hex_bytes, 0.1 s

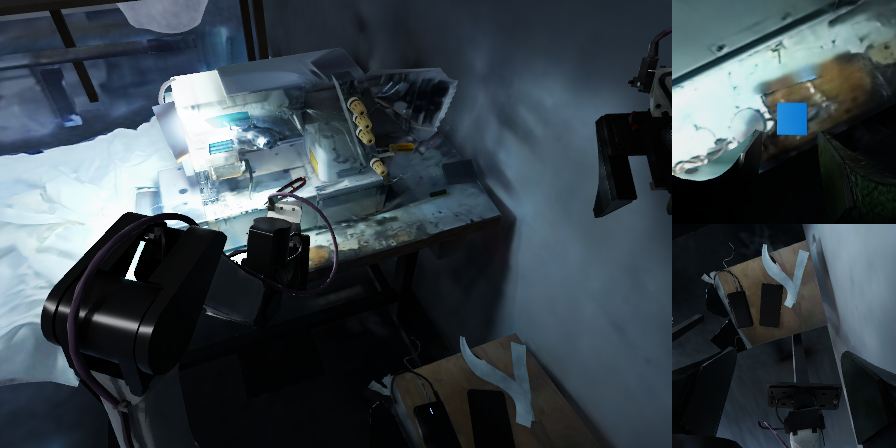R 373 358 389, 0 87 49, 100 -2 2, 87. L -93 644 520, 10 51 86, 99 2 -12, 46. Camera 664, 0 71 70, 100 0 0

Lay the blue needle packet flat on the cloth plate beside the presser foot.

8008008008008008000007E67FE810800800800782
